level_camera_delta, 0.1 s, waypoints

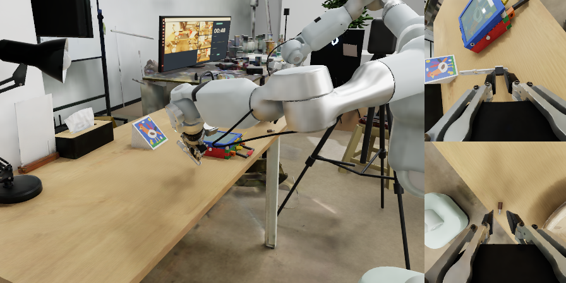R 262 432 1484, -24 96 -13, -43 1 90, 31. L -52 440 1091, 2 76 65, 66 47 -58, 17. Camera 484, 0 33 94, 100 0 0

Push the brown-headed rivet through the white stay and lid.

R501499503501500499499 L539503523513491470487
